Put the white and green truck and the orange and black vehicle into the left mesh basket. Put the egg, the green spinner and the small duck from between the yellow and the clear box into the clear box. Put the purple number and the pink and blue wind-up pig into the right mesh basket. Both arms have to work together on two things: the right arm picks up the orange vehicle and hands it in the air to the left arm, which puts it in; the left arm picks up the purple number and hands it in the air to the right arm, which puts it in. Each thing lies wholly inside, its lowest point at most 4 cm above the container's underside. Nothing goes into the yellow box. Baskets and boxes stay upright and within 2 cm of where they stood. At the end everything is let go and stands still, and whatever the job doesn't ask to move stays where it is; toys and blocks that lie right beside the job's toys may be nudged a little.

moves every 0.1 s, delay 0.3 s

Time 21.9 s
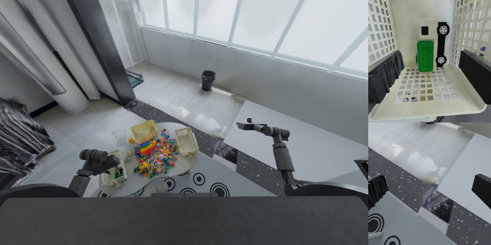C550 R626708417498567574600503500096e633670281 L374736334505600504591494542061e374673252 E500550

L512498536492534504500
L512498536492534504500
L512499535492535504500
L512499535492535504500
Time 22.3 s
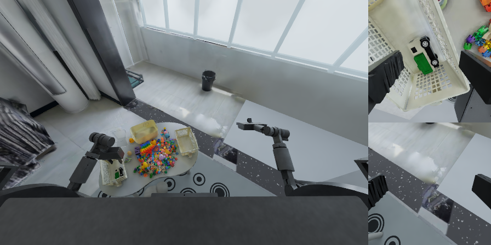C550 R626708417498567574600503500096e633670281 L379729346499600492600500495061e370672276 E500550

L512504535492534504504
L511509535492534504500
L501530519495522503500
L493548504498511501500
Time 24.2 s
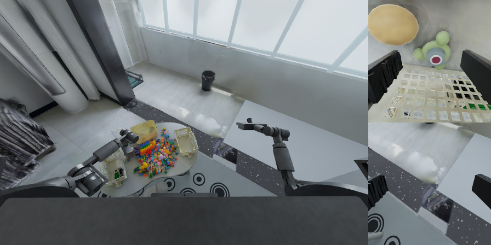C550 R626708417498567574600503500096e633670281 L382756365478596483563500422065e374663304 E500550

L500502499500501500466
L500500500500500500482
L500501500500500500482
L500501500500500500482
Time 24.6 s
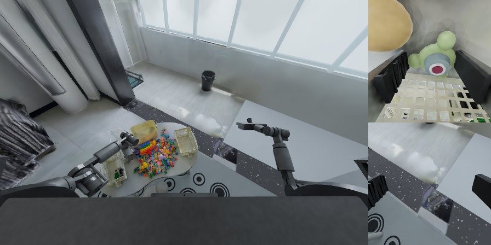C550 R626708417498567574600503500096e633670281 L381760364478596483562500422050e374663304 E500550

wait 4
L502492501
L504483503
L508465507
L511450510
L513443512
L514440512
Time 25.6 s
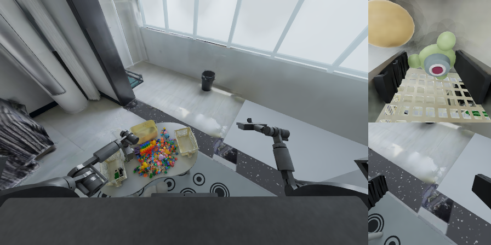C550 R626708417498567574600503500096e633670281 L383754365478596482562500421050e374663304 E500550

L499448523503495497490
L484457533506492495490
L466477538508489493490
L455495541510486491490
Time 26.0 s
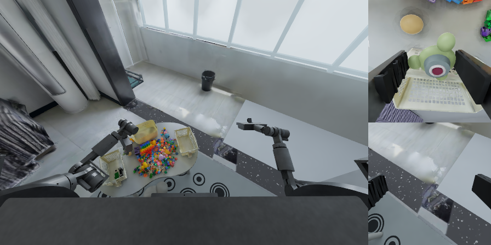C550 R626708417498567574600503500096e633670281 L386728372480597483564500423050e372660309 E500550

L450500541510485492490
L449500541509485492490
L456514537508487493490
L462528533507489494490
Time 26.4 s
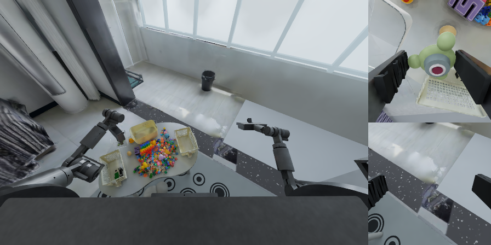C550 R626708417498567574600503500096e633670281 L372722387492599493576501434050e364656314 E500550

L480546518503494496490
L495558506
L502549501
L502536500
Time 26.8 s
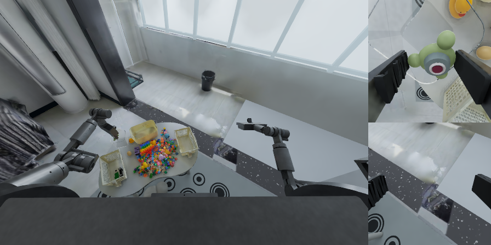C550 R626708417498567574600503500096e633670281 L356732402503600504586500449050e358652319 E500550

L501524500
L501515500
L501507500500500500514
L500501500500500500512
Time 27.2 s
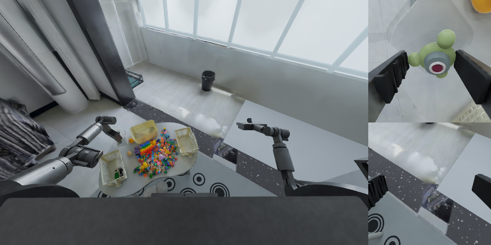C550 R626708417498567574600503500096e633670281 L355752403503600503586499449050e362649324 E500550

hold
hold
hold
hold
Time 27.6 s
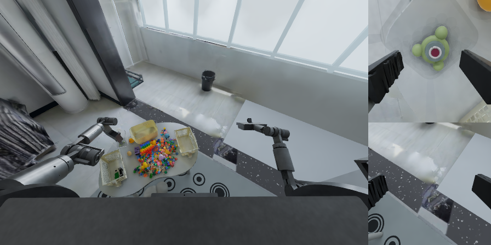C550 R626708417498567574600503500096e633670281 L356753403503600504586499449062e363648325 E500550

L500493500
L500486500
L499469499
L498454498
L502449495
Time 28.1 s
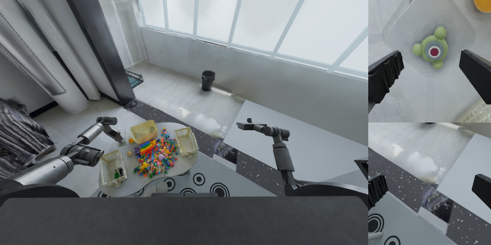C550 R626708417498567574600503500096e633670281 L356751403503600503586499449062e362649324 E500550

L508447491500499501500
L525466479498496503500
L541486470497494505500
L548497466497494505500
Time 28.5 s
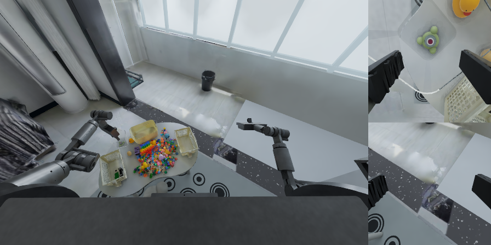C550 R626708417498567574600503500096e633670281 L357728400503600503586499450062e360654317 E500550

L549500465497494505500
L544513467496494504495
L539526470496495503495
L520539481498497502500
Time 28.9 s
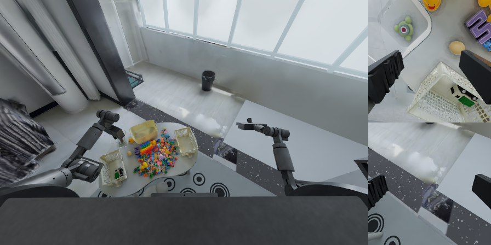C550 R626708417498567574600503500096e633670281 L373724388495600499590504457062e365659311 E500550

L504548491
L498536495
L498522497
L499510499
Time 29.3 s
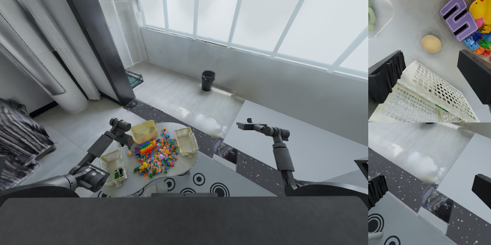C550 R626708417498567574600503500096e633670281 L385737379492600495593506463058e374663304 E500550

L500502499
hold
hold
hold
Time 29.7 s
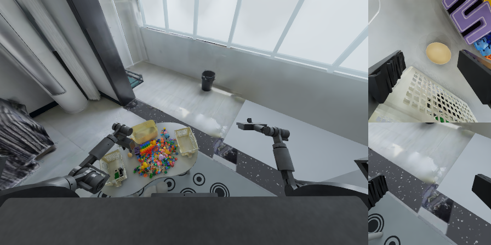C550 R626708417498567574600503500096e633670281 L384745378492600495593506463058e374664303 E500550

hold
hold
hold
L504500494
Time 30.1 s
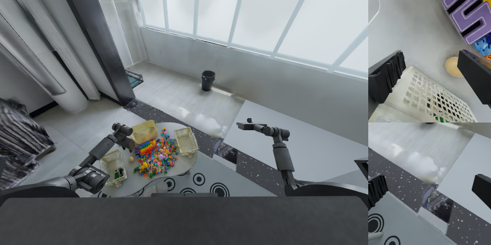C550 R626708417498567574600503500096e633670281 L384745378492600495593506463058e374664303 E500550

L508500489499500501500
L514501479498499502500
L520500471498498502500
L517501475
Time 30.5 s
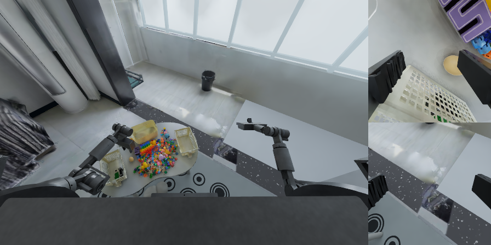C550 R626708417498567574600503500096e633670281 L385745376491599494593506463058e375665301 E500550

L511501483499499501500
L505500492
L502500499
hold
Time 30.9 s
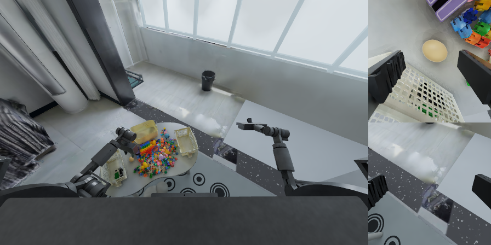C550 R626708417498567574600503500096e633670281 L391745366489599492593507464058e378667296 E500550

hold
L499510499
L498520498
L496525497
L496526497
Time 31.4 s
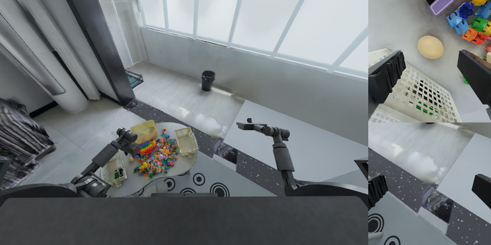C550 R626708417498567574600503500096e633670281 L392746365489599491593508465058e378668294 E500550

L497520497
L498514497
L499508499500500500463
L500502500500500500463
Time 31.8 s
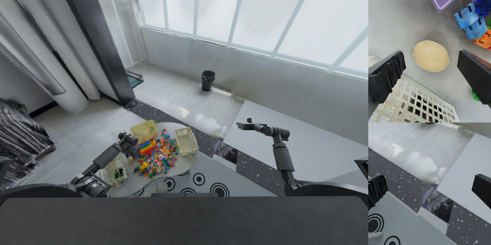C550 R626708417498567574600503500096e633670281 L391756364489599492593508465058e378668294 E500550

L500500500500500500483
L500500500500500500484
L500500500500500500484
hold
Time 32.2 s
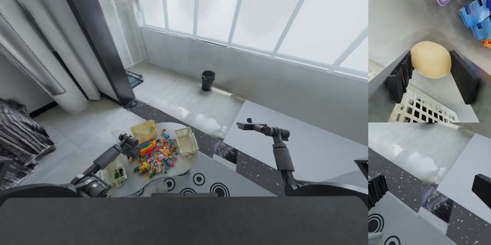C550 R626708417498567574600503500096e633670281 L391758364488599491593508465038e378668294 E500550

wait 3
L501492501
L502483502
L505464504
L506447505
L504441510
L502439513502501499490
L483460529505502496490
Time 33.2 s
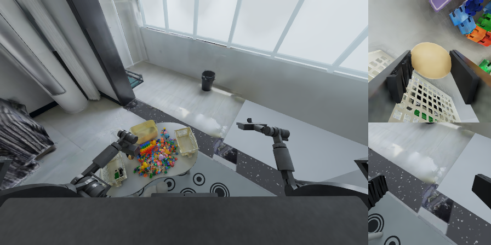C550 R626708417498567574600503500096e633670281 L392746364488599491593508465038e378667295 E500550

L465482543508503493490
L456492547509503493490
L454497547510503493490
L453499547509502493490
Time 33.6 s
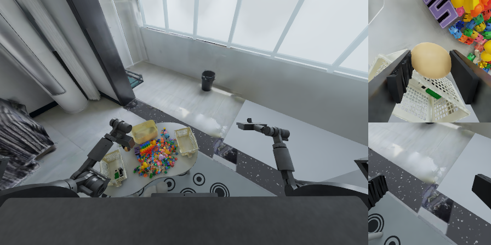C550 R626708417498567574600503500096e633670281 L388727374493600496593506463038e375665300 E500550

L453500546509502494490
L458510545509503494490
L464522542507502494490
L482540529504501497490
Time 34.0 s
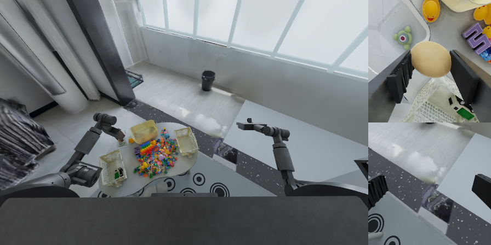C550 R626708417498567574600503500096e633670281 L367726397505599513591501458038e362660308 E500550

L498555517
L505548509
L505535506
L503524505
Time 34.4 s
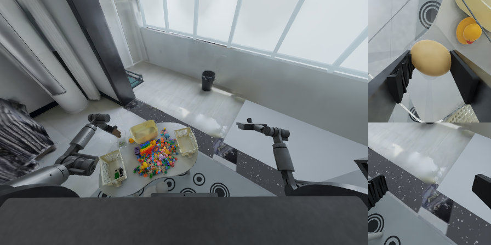C550 R626708417498567574600503500096e633670281 L358739410510598519590499456038e358655315 E500550

L502515504
L502507502500500500514
L501501500500500500512
hold
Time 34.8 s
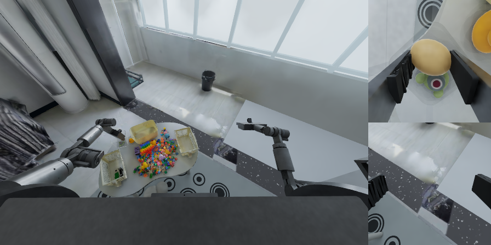C550 R626708417498567574600503500096e633670281 L360753412510598519590499456038e363651322 E500550

hold
hold
hold
L499491499
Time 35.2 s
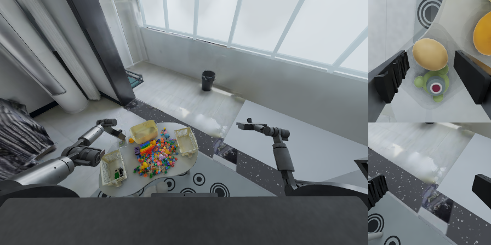C550 R626708417498567574600503500096e633670281 L360754413510598519590499456050e364650323 E500550

L498481497
L496463492
L495447489500501500500
L508452490499516504500
L521461491499529507500
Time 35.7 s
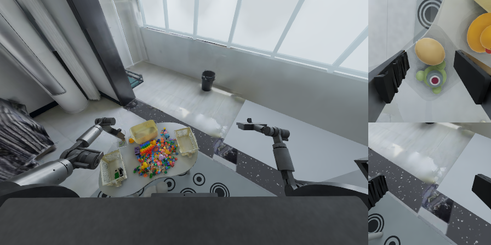C550 R626708417498567574600503500096e633670281 L360747411511598519590499456050e362652320 E500550

L528474495499534508494
L531486497499536509494
L532493498498535508494
L530498498498533508500
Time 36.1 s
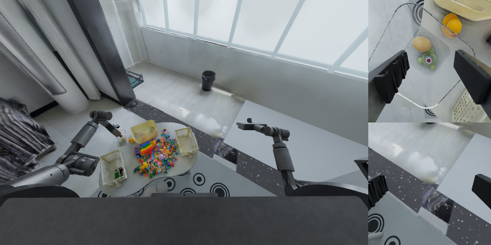C550 R626708417498567574600503500096e633670281 L365729407508599514573504432048e359655316 E500550

L520507501499521505500
L510516502500510502500
L504510500500504501500
L501503499
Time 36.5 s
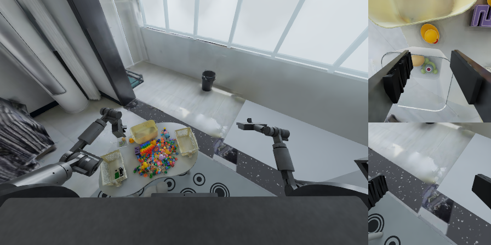C550 R626708417498567574600503500096e633670281 L377727406502600509531508405041e363653319 E500550

hold
hold
hold
hold
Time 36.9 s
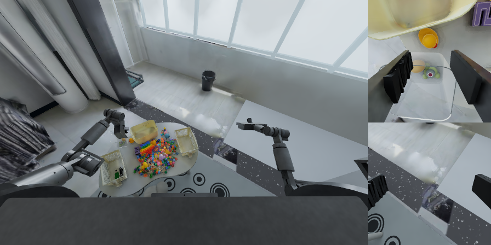C550 R626708417498567574600503500096e633670281 L379730406502600509525508404041e365653319 E500550

L501507501
L502514502501501499500
L502524503
L501534503
L502535504
L502534503
L501526502
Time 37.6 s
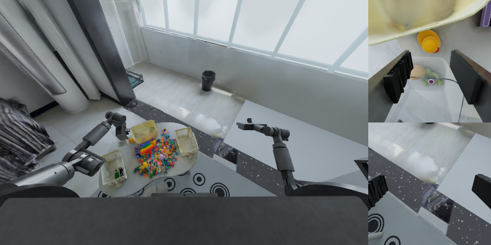C550 R626708417498567574600503500096e633670281 L379738407502599510525509404041e367653320 E500550

L501518502
L501512502
L501510501
L501506501500500499467
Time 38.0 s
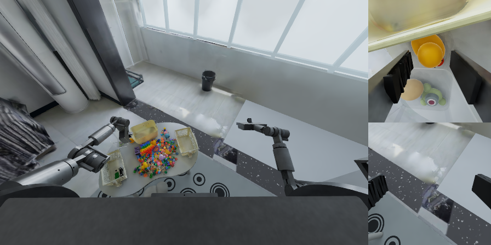C550 R626708417498567574600503500096e633670281 L379751409502599510525509404041e372650324 E500550

L501501500500500499467
L500499500500500500485
L499500500500500500485
L500500500500500500485
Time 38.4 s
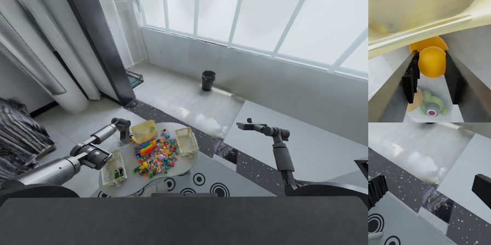C550 R626708417498567574600503500096e633670281 L380755409503599510525509404023e375648326 E500550

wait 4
L501497493
L502494486
L503490472
L505484462
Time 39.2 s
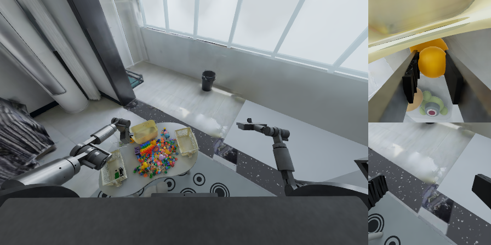C550 R626708417498567574600503500096e633670281 L381753408503599510525509403023e373651323 E500550

L504469470
L502455481
L499446493
L497443500501499500490
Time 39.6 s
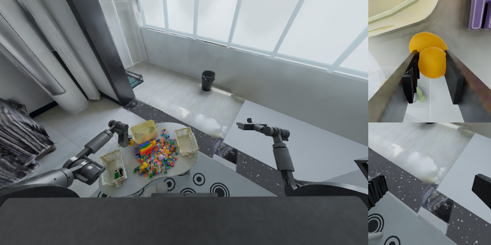C550 R626708417498567574600503500096e633670281 L382744395503599510525509403023e365658311 E500550

L478456510500491500490
L459471516499484500490
L448485520499480500490
L444497522499479501490
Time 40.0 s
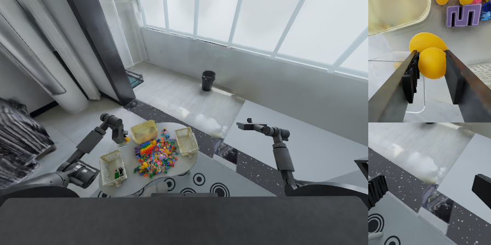C550 R626708417498567574600503500096e633670281 L380725394503599510528509404023e360659309 E500550

L453517519499483501490
L464534517500487500490
L481547510500493500490
L494553505
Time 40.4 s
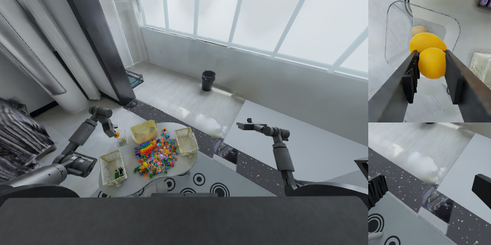C550 R626708417498567574600503500096e633670281 L359721403499600508553507416023e356653316 E500550

L500543502
L501530502
L500521502
L500514501
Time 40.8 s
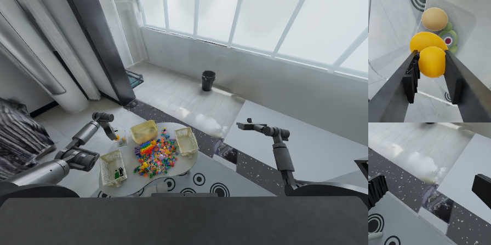C550 R626708417498567574600503500096e633670281 L351741407498600508561508421022e358650321 E500550

L500507501500500500518
L501501500500500500518
L501499500500500500507
hold
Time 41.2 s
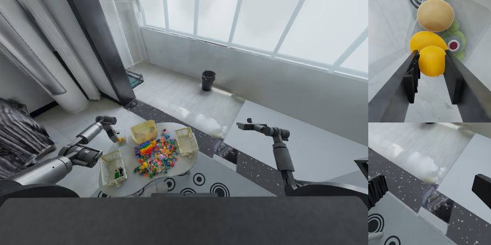C550 R626708417498567574600503500096e633670281 L351749407498600508561508421027e361648325 E500550

hold
hold
hold
hold
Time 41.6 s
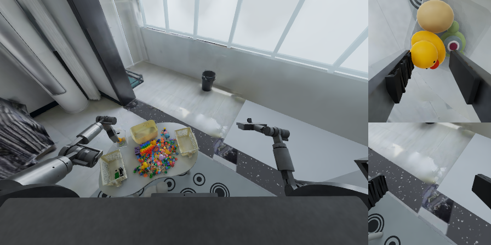C550 R626708417498567574600503500096e633670281 L351749407498600508560508421039e361648324 E500550

L500492499
L500483499
L501465496500499500500
L504449494500497500500
L522460486502484498500
L540476478503471497500
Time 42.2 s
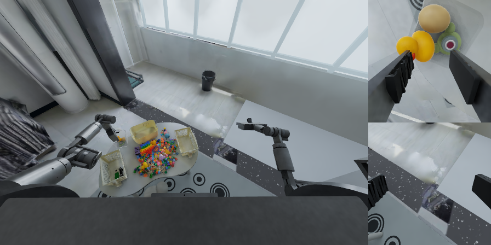C550 R626708417498567574600503500096e633670281 L352740407498600508561507421039e360651321 E500550

L548491474504467496506
L549500475504466496506
L549503474503466496505
L550501475504466496500
